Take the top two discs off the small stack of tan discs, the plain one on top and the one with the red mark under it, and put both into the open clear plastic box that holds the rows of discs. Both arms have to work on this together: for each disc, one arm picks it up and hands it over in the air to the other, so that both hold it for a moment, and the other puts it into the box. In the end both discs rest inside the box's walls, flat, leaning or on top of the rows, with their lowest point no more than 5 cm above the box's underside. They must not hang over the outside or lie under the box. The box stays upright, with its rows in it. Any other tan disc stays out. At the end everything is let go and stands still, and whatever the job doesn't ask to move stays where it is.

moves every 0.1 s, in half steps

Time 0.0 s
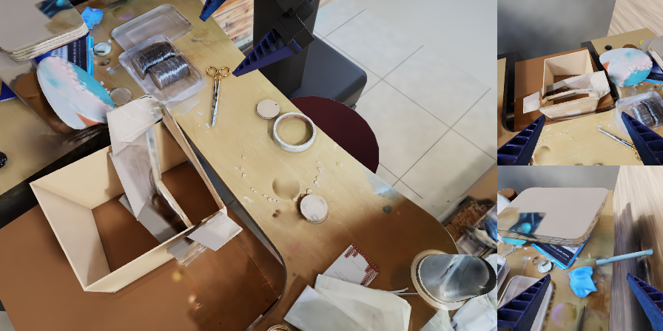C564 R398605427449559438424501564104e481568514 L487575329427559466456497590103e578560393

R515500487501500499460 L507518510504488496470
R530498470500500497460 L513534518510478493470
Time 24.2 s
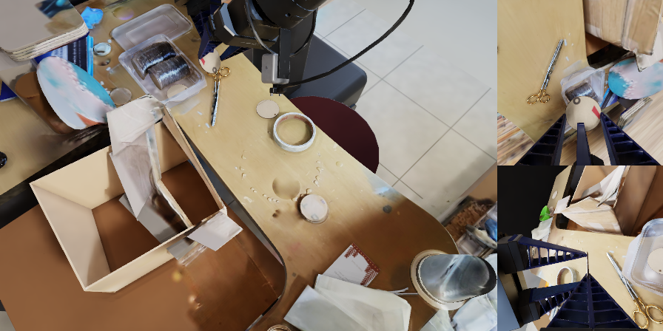C564 R480607359510557419431563536001e445553475 L480608356438578506429447454049e574561391

L500500500500500500510
L500500500500500500505
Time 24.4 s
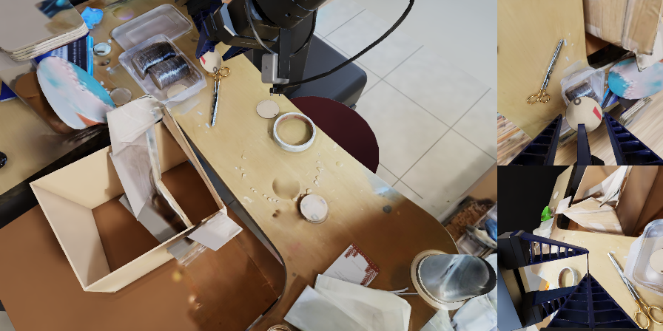C564 R480606359510557418431563535001e445553475 L480608356438578506429447454058e574561391

R499504501
R499504501
hold
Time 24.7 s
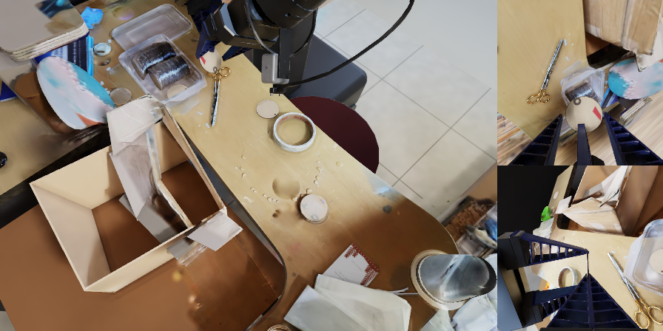C564 R480606359510557418431563535001e445553475 L480608356438578506429447454057e574561391

R484506506503502500499 L507490499500500500516
R468508510506502500499 L517480498500500500516
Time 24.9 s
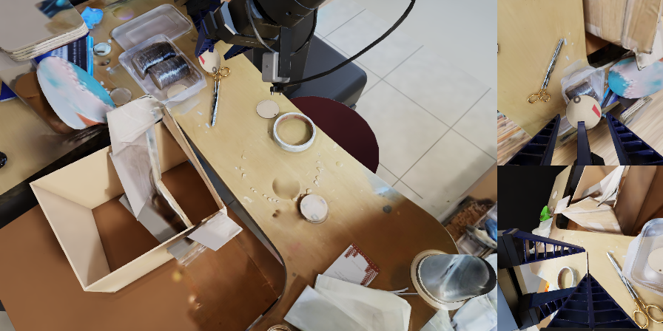C564 R478607359510558419432563537001e444552475 L481607357438578506428447454067e575561391

R445518517515504502499 L529470490500498500510
R431524519522506504499 L538464485
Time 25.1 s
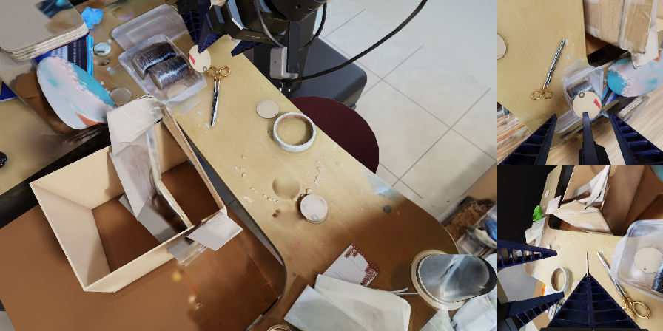C564 R473609361509563423432560542001e441549475 L484604356438578506429447454073e577560391

R420544518529508506499 L544464474
R420562516534510505499 L546468467
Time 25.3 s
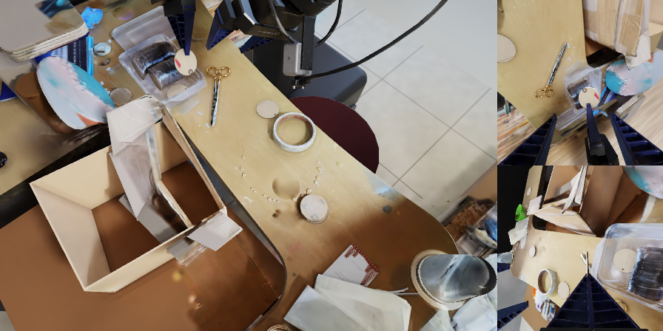C564 R465614363506572430433554550001e439546472 L489600353438578506429447454073e579558390

R439570507528508504499 L541476465
R462568497522506504499 L536484468
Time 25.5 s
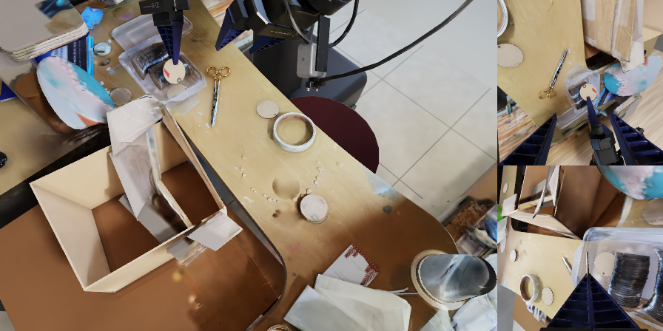C564 R460622364503578437433548557001e440544467 L492598350438578506429447454073e581556388

R482554495513504502499 L527492476
R489536494 L518496481
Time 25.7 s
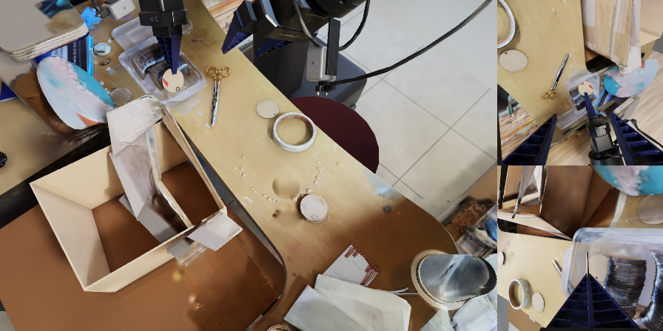C564 R458626363502580440434546559001e443544464 L495597347438578506429447454073e582555387

R496522498 L510498491
R499514501 L504498496
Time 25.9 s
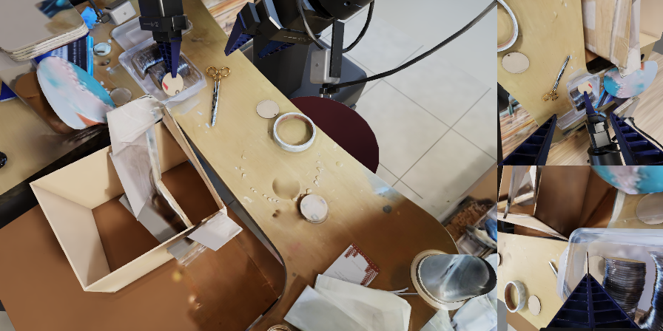C564 R458628363502580440434546559001e444544463 L495597347438578505429447454073e582555387

R500506500
R501504501
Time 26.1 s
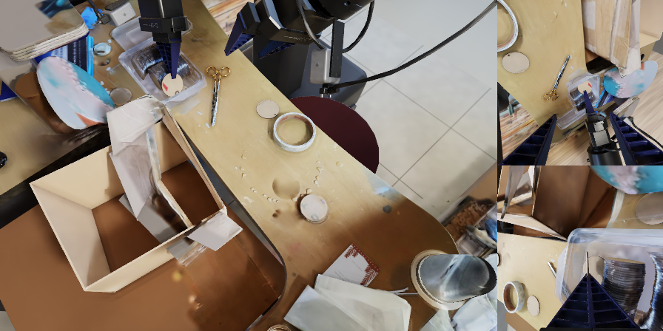C564 R458628363502580440434546559001e444544463 L495597347438578506429447454073e582555387

hold
hold
R501502501500500500514
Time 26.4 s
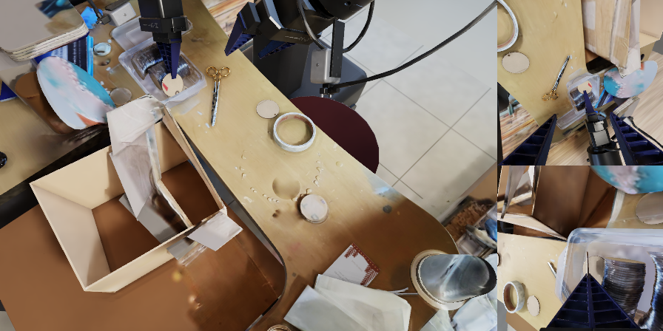C564 R458628363502580440434546559002e444544463 L495597347438578506429447454073e583555387

R501502501500500500509
R500500500500500500506
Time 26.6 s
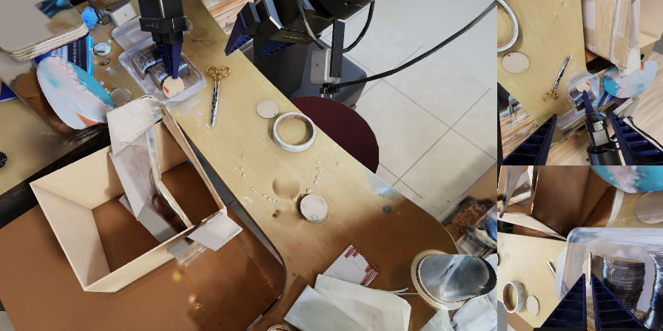C564 R458629363502580440434546559010e444544463 L496597347438578506429447454073e583555387

R501500499
hold
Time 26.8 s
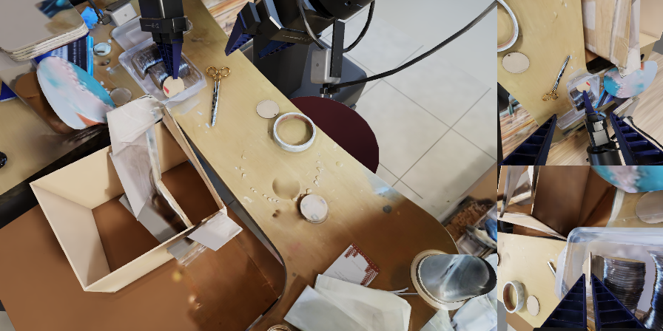C564 R458629363502580440434546559010e444544463 L496597347438578506429447454073e583555387

hold
R499498501
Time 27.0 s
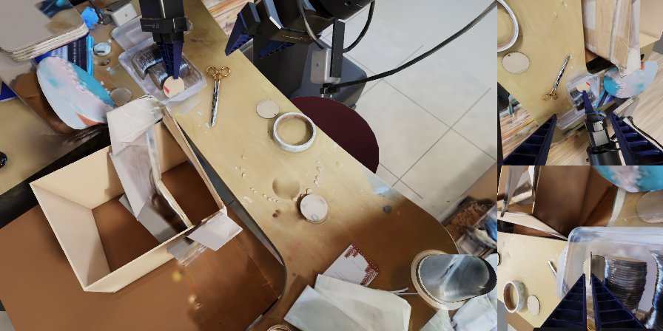C564 R458628363502580440434546559010e444544463 L496597347438578506429447454073e583555387

R498496504
R498484510
